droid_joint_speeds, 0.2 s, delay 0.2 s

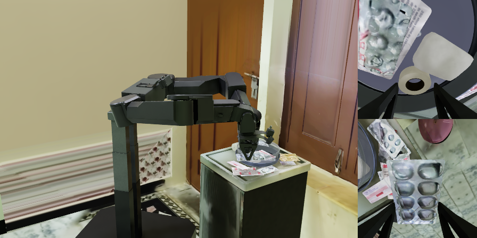R joints -108 34 110 -92 -113 -38 72, 615 -176 111, 8 3 -100, 26 -97 -1, 63. L joints 92 -13 -99 83 116 59 -72, 587 19 29, -11 -6 -99, -14 -99 7, 51. Torso joints 140. Base. Camera 796 -1678 804, -28 90 -34, 95 30 0

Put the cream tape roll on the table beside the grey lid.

[0.00, 0.00, 0.00, 0.00, 0.00, 0.00, 0.00, 0.42, -0.03, 0.00, 0.00, 0.00, 0.00, 0.00, 0.01, 0.48, 0.000, 0.000, 0.000, 0.00]
